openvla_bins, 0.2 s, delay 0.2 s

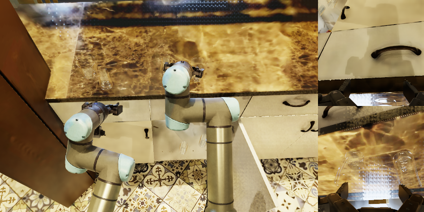R 104 -154 975, 18 -28 94, -97 -20 13, 87. L -214 -8 1016, 8 -24 97, -99 -9 6, 87. Camera 860, -1 -52 -85

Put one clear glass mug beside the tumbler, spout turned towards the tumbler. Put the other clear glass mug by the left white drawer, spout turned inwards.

119 126 129 130 133 136 255 126 120 122 130 130 131 255
